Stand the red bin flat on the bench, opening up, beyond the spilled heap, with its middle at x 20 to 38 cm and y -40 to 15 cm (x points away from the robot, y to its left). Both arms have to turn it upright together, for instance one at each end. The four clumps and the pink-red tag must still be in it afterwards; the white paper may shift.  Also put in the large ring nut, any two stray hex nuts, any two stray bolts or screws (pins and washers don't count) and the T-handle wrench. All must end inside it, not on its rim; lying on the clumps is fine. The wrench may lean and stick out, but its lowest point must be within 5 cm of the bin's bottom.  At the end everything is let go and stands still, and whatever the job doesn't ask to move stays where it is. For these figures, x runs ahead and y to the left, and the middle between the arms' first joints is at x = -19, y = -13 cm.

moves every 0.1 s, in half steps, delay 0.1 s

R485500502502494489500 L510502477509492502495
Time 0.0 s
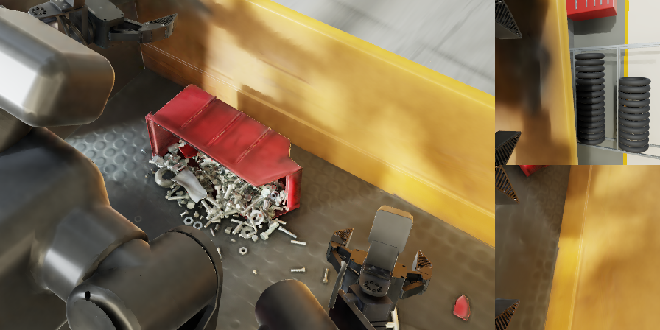C556 R557724365530559575593499463103e473711272 L463691469570527566569499428104e374718377

R466500505503488476500 L518502452519484506495
R439510503503482463488 L516522405532492515485
R424510505504476453488e412416397 L501536381543498521487e325440464
R412522500501476453481e443400386 L472566374542510531482e292396486
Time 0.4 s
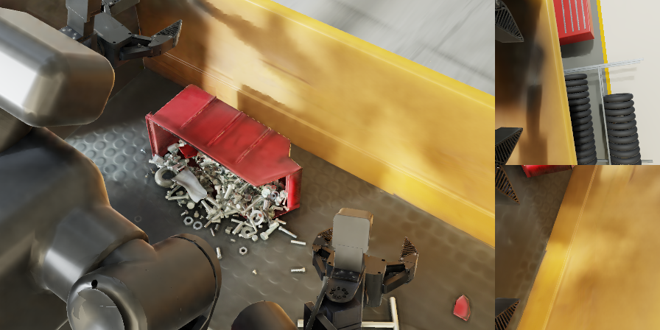C556 R549721368537544582592472474096e462704263 L463688457559511580577521440092e358711372

R408526499498474453486 L451576383541520536488
R410524503501472453484 L433578394541522538484
R413520506502472452489e523434435 L432578395541522538488
R414520504502474452485e547442440 L431574400541522538484
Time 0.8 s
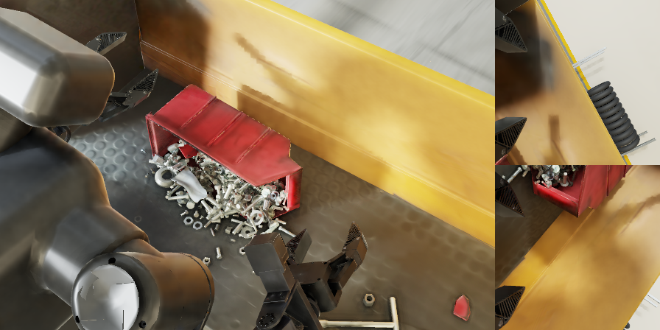C556 R535722370536530588581443487079e456691249 L453696439566499575564552444076e328691372

R408516508501472450489 L432572401539520537488
R414514513502472452485 L457570415540516540486e474442512
R423510518505472451489e537496488 L484568427540514540490
R433508534505474449487e547512498 L527562451538506539489
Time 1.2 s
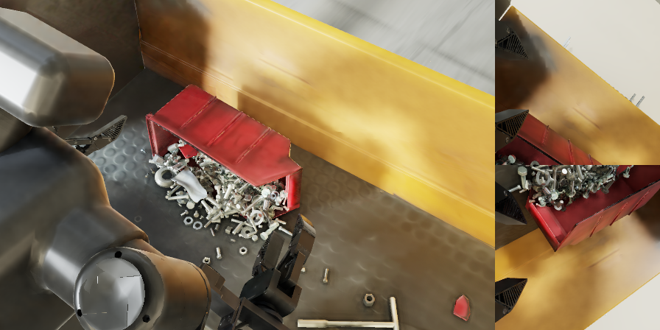C556 R518723372527515595554416498063e463685242 L443707422576494565540583461060e318674376

R437506548505472449492 L560560468540502540493
R446500565508472448491 L587548486539498534492
R454502574508474448494 L600548495539496534495
R466496563507480461494 L582534500529496525495
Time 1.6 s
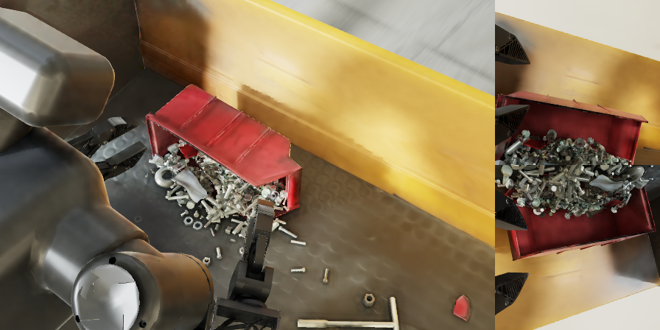C556 R506725382511505599518402503052e471690245 L455720415578500562510599488050e326688368

R475494547507486471500 L562524501521496516500
R486496525503492484500 L533512502512498508500
R496498510 L511504502
hold
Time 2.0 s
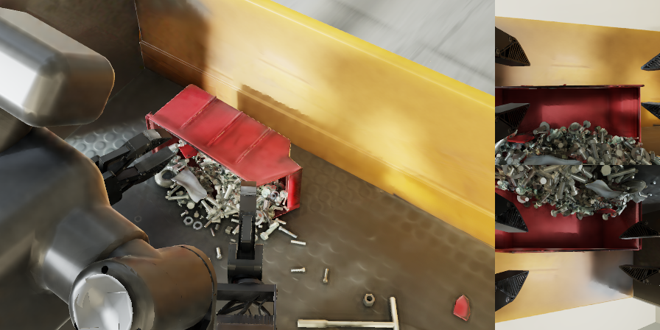C556 R502725390503500600500400500047e475696250 L465725415577500563500600501047e336700363

hold
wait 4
R497502516 L512504508
R493504529 L522510517
R496500547502500501487 L536506529500500500488
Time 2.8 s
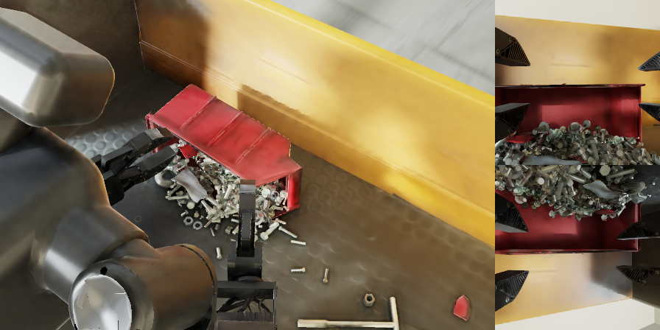C556 R501725393503501600500400501047e476698252 L467726416577500563500600500047e338702363

R501498557502502501487 L544500538500500500488
R505494549501502498473 L538494533501500498473
R502494534501500498479 L527494524503500497478
R503496518501500498470e515508510 L515498510501500498469
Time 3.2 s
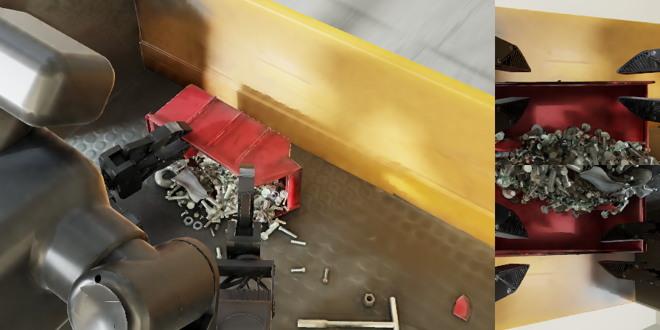C556 R501725401503501600500400501027e476703258 L474726421578500563499600500027e343706365

R502498510501500498478e514502505 L506498505500498500478
R499500504500500500488 L502500501500500500489
hold
R500500503 L503500503499500502500
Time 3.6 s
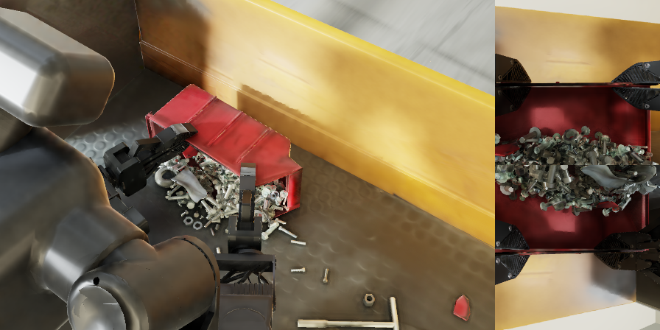C556 R501725403503500600500400500004e478704259 L475726423577500564500600500004e345707365

R503498505497500503500 L505498504
R509494514493500505498 L511494512495500503497
R514492520493500505498 L515492519492500506498
R520486526492500506499 L520486526491500508498
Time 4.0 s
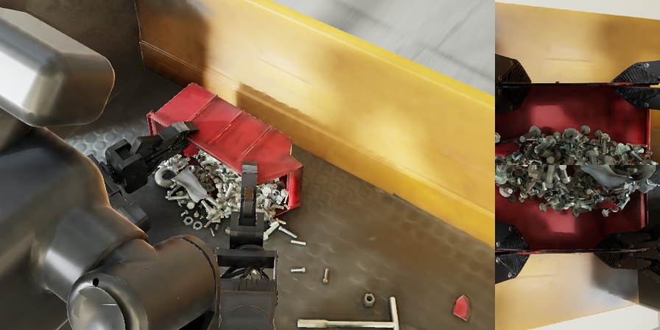C556 R502725404503504600503400504003e479705260 L476726424577504564497600497003e345707366

R523482528486500509499 L523482528486500509498
R523480528484500510499 L523480528484500510499
R523480525482502511499 L523478525482502511498
R520478523480502514499 L520476523480502514499
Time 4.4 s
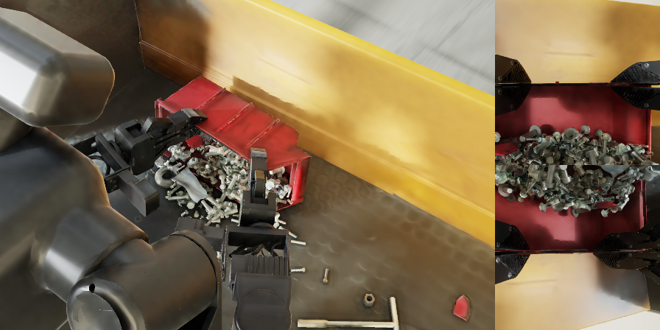C556 R506722409502515599511402515003e482707264 L480723429576517563489598486003e349709369

R518476521478500516498e530512529 L517474520478500516499
R515476519478500516498e533512532 L514476517478500516499
R514478517478500516498 L512476513478500516499
R511480512477502517498 L509476511476500516499
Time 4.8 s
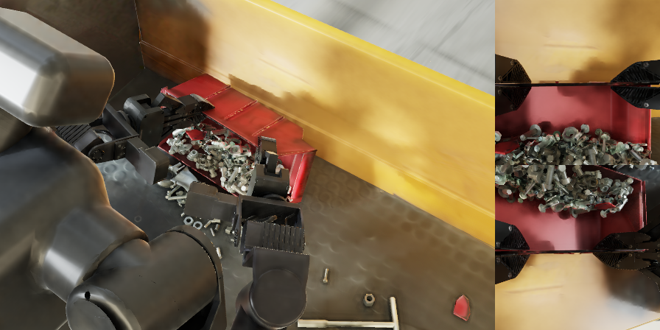C556 R509719413498534594525409534003e488711272 L482720433572540557475591468003e357713375

R508480509477502517498 L506478508476500516498
R508484507477502517498 L506480505477500514498
R508486507477502517498e534510546 L506482505478500516499
R505488507477502517498e540506548 L503484505480500514499
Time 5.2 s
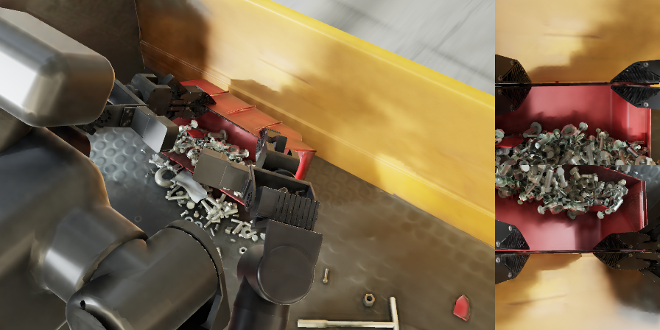C556 R509718414492551586537422550003e492713281 L482719433565560547463579451003e368717380

R506490505477500517498 L506486505482500511498e551504548
R509492508477500517498 L506490505488500508514e536500544
R509494511477502517498 L506492508492500506509
R507500514479502518497 L506500511495500503512
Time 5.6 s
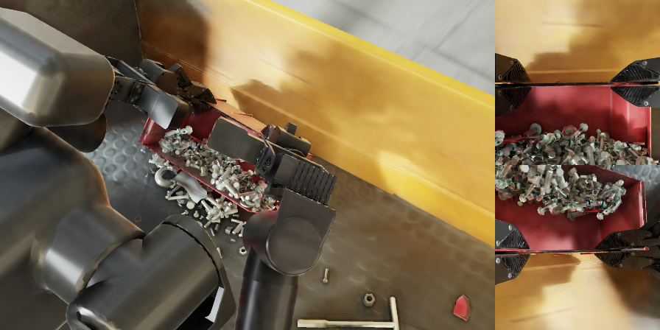C556 R510719414485565574547439563004e499714291 L483719434559570539456569443010e376718386

R501502514479500518497e545492555 L506510511497500500506
R503506518479498518497e556484554 L508514515500498500509
R504508520477496517497 L510518516500500503507e500494524
R512512526478498516497 L516520522500500500509e502492531
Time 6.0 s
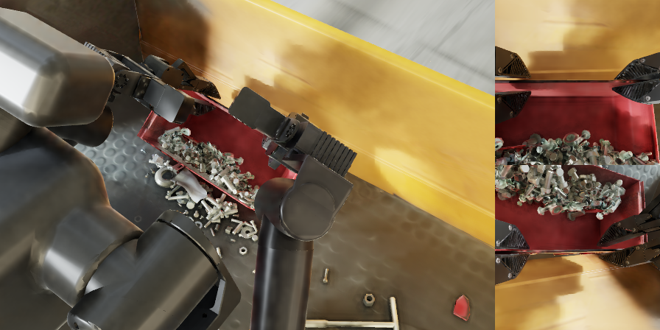C556 R511721416477573564554455571004e506713301 L484721436559571538456568441018e377717388

R513514530480498517497 L519518530503500500506
R512518529481498515514e554468545 L519522527502500501508
R509520524481498515511e558464534 L519520527500500500506
R515524519485500508513 L516518524500500500507
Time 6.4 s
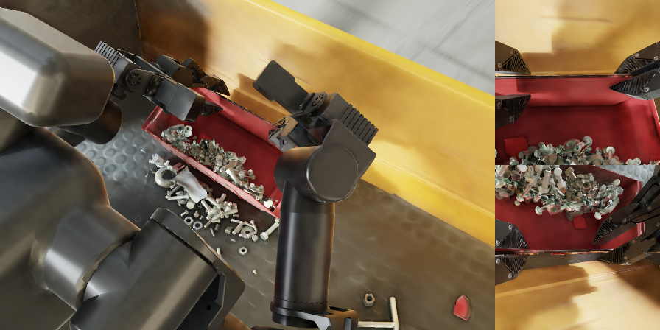C556 R514725421467578552558473577008e514709312 L488725441559571539456568442026e378716393

R518522521490502505507 L514518523500500500505
R514520520499500502508 L514514517500500500505
R511518521504500498506e518488497 L511510515
R508518518507500495507e518490489 L509502511e503494518
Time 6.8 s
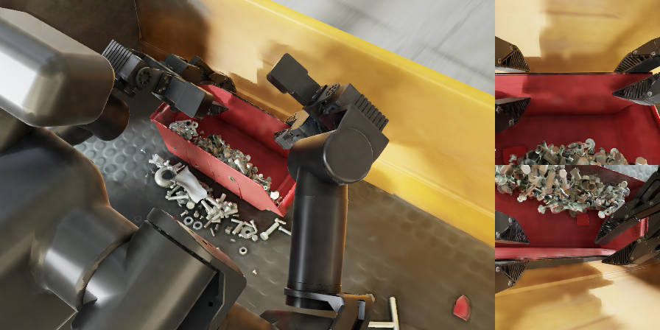C556 R517730425465580549559478578020e518705316 L490729445559571538456568441032e380716394

R511518512507500492505 L506498508e501494520
R506514511508498494500 L502492507
R508516509507500495500 L502490504
R511512509507502495500 L500488500
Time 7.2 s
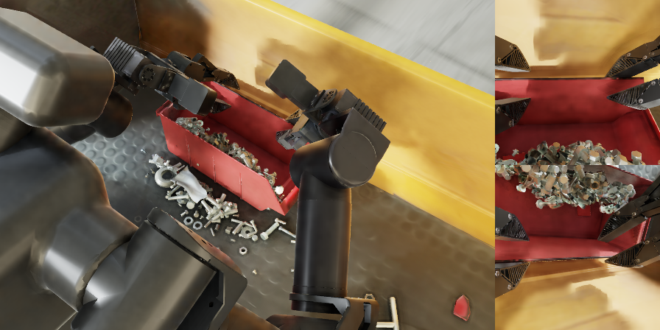C556 R519733429469578554557470577025e520705314 L492728446559571538456568441033e380715397

R511510509505500497500 L500484500
R510504506504500495500 L498482496
R510498506 L497480492
R506496505 L498488493
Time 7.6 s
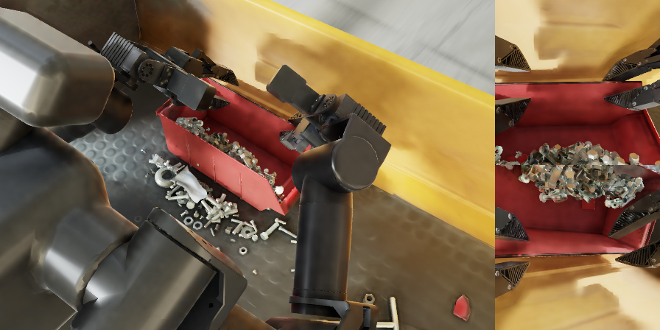C556 R521734430470577556556467576026e519705313 L491725446559571539456568441033e381715398

R505496504 L500494497
R503496503
R503496503
R503496503
R503498503
R503498503
R503498503
R503498503
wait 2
R509474489 L492474493500498497500
R516450479 L485446487
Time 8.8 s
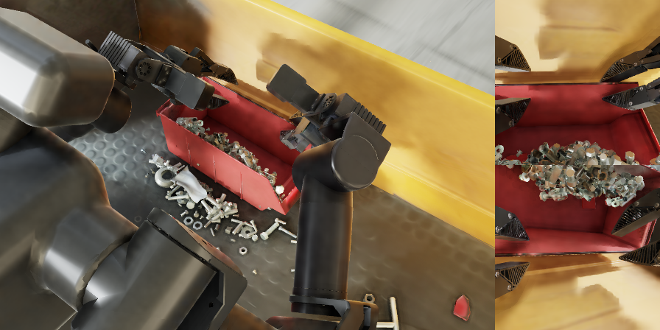C556 R521732430471577556556466575027e521704313 L490723445559571539457568441033e381715397

R508428448499480492500 L485418466491496476500
R495420424499460483500 L485402450486492456500
R495422411498452477500 L474424445479486448500
R488428407497448476500 L465448448477482448500e436510407
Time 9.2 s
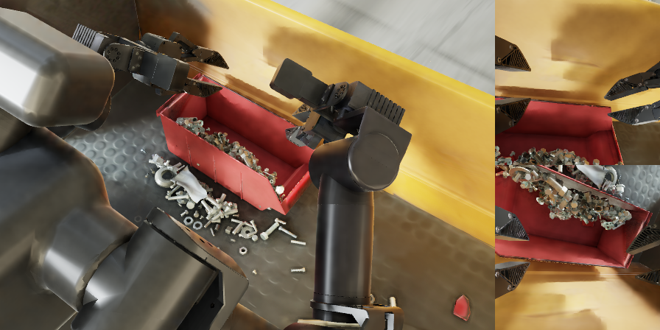C556 R522718419467580551538462584027e527699308 L487706438571559538474572435033e377716391

R490442414495446475500e568426459 L448482460474476451500e406496386
R495452421497446476500e567418463 L436504470476474452500
R508486433494446473500 L414540489473468458500
R514512448494446473500 L398564501471464464500
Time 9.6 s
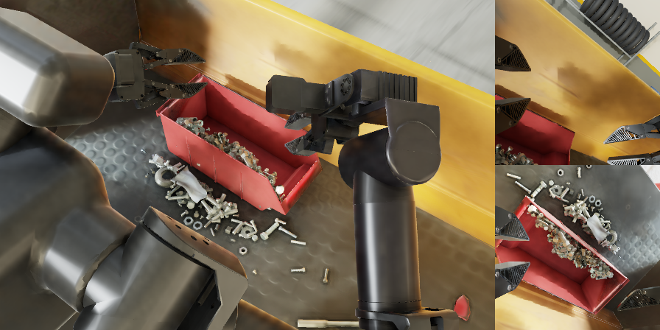C556 R520706403464586536496460592027e538687302 L479699432584534543514563424033e360714368

R519548469494446476500e524462515 L383590515470460468500
R529572482494446476500e520464528 L375604524470458468500e423398385
R536592483491446476500 L373612527468456470500e444414424
R536600486493446478500 L378608524471460469500
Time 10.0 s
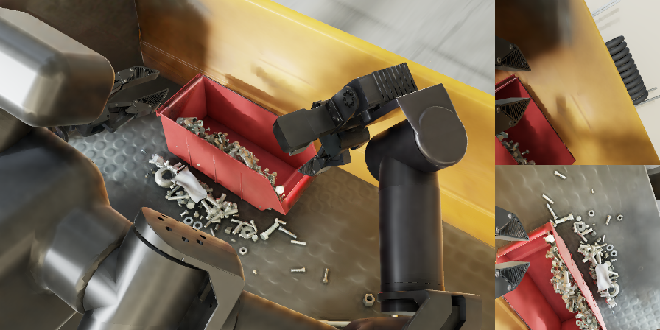C556 R524716397470593521453466582027e543680306 L458711436578518560551538423033e344698341

R531594471493448478500 L386600512472460468500
R530584454494448476500e509478524 L388598503472458468500e492468469
R527572433494446476500e517470499 L418578484477468475500e481476494
R531564413493446475500 L448560468483480483500
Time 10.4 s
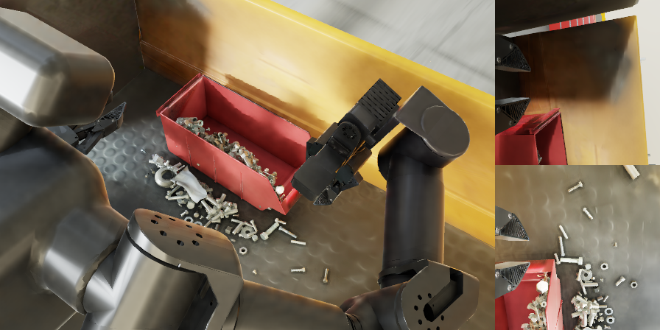C556 R530734391481598509420479557027e543679312 L436728439562513578577508437033e341689332

R526556400494446476500 L477530477491490492500
R520552392493448478500 L491518489e473494527
R512544410493460483500e510486455 Le461498545
R508534433495470488500e508484464 L505500497
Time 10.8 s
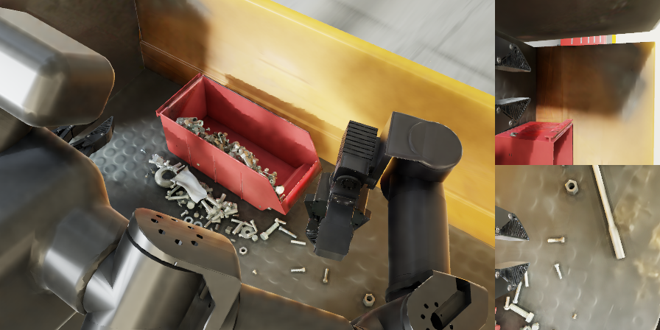C556 R535744373496600502403495523027e544677307 L431733436556514581582500443033e338687333

R508512464497484492500
R499506486 Le494500510
R497504492 Le491500513
R498504493
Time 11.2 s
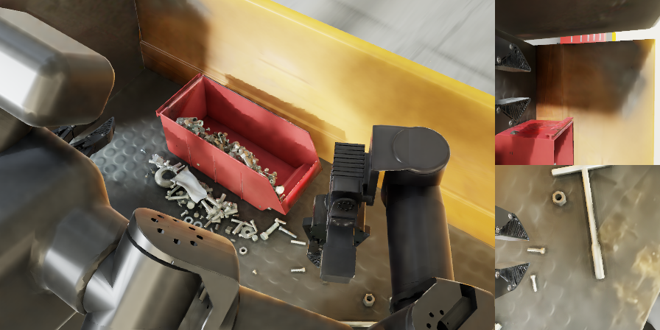C556 R536747367500600501401500514027e545676303 L432733435557514581582501442033e336687336

R498504493
R498504493
R500504494
hold
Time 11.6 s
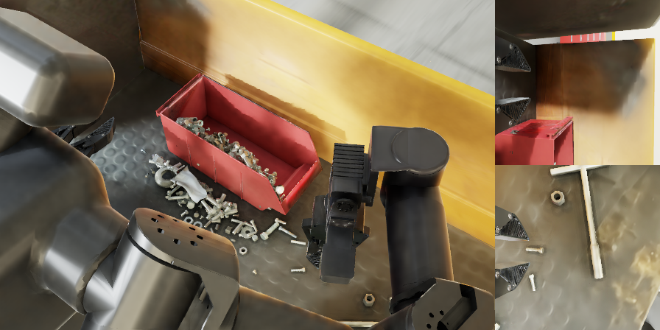C556 R536747366500600500401500514027e545676303 L432734435557514581581501442033e335687337

hold
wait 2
R501520493500506500500
R501540487500514500500
R495544490500510503500
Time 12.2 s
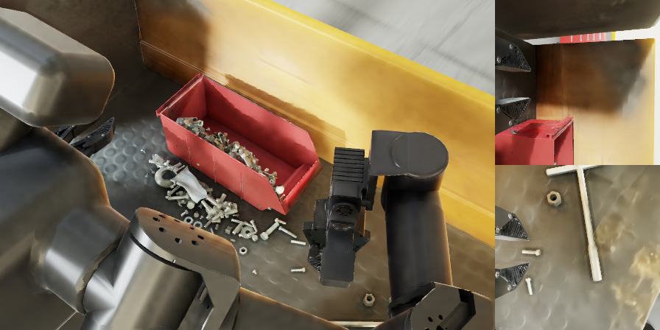C556 R537750365501600500401501517027e545677302 L432734435557514581581501442033e335687337

R493540499e494508498
R495528503e502496501
R500514503
R502506504501500498474
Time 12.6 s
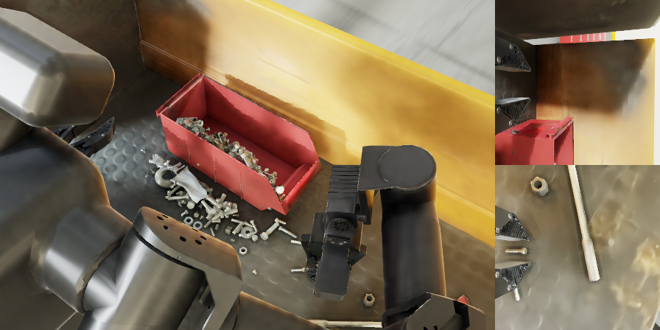C556 R536757364500600500402500520027e543679301 L432734435557514581581501442033e335687337

R497502503500500500474
R496504502500500500483e507488501
R494504500500500500494e506488500
R496504499500500500494
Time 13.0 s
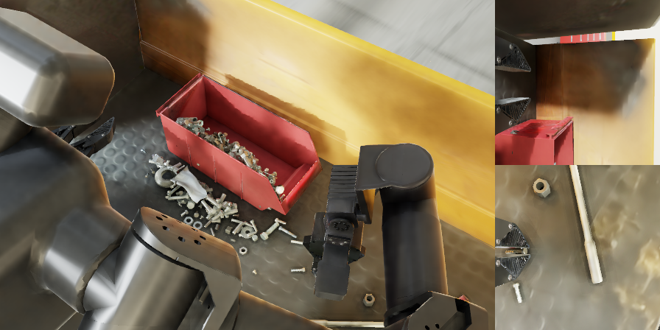C556 R537757365500600501402500520007e544678300 L432734435557514581581501442033e335687337

R496504499499498502494
R496504499
R496504499
R496504499
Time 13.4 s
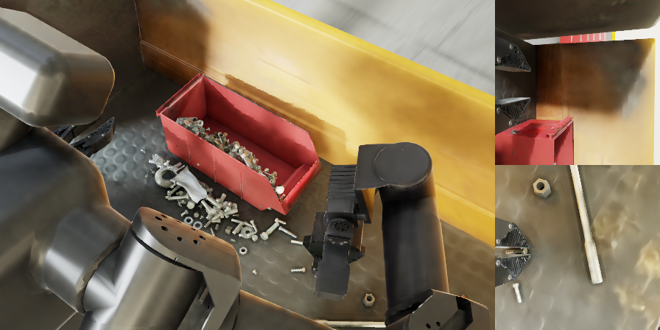C556 R537757365500600501402500519007e544677301 L432734435557514581581501442033e335687337

R496504499
R496504499
R496504499
R496504499
R496504499
R496504499
R493476505500502500494
R494448510
R492428557502512501494
R484426597505522504494
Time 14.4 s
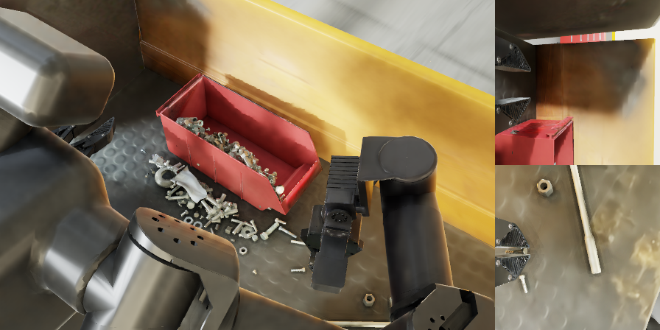C556 R535751367499600500403499522007e545674302 L432734435557514581581501442033e335687337

R475428619505526504494
R474430624505526504494e504464583
R465448631506526505494e495470591
R461464636506528505494
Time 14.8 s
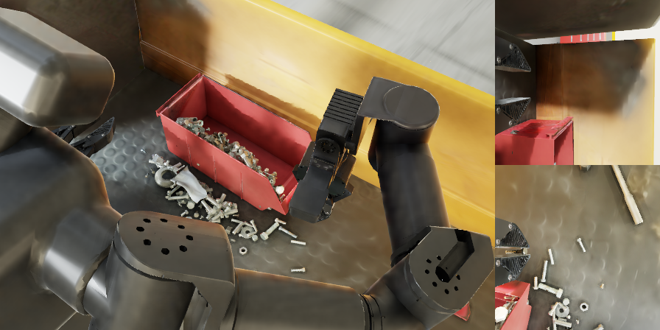C556 R529738389495600502409494541007e546670317 L432734435557514581581501442033e335687337

R448498632505528507494
R445522627505528507494
R449560601505528507494
R454588577505528507494
